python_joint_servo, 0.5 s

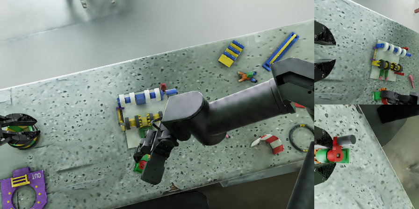R joints -110 -32 130 -126 -22 12 34, 278 8 73, -15 36 -92, 48 84 25, 26. L joints -101 90 -97 -119 43 34 -61, 401 301 212, 14 -56 -82, -97 -25 0, 26. Camera 148 -13 1018, 31 -5 -95, -17 -99 0
right.servo_j([-1.917, -0.553, 2.264, -2.196, -0.380, 0.206, 0.595])
right.gripper.move(0.026)
left.servo_j([-1.762, 1.568, -1.694, -2.069, 0.756, 0.589, -1.065])
left.gripper.move(0.026)

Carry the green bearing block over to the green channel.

right.servo_j([-2.008, -0.383, 2.288, -2.369, -0.188, 0.507, 0.642])
right.gripper.move(0.000)
left.gripper.move(0.027)
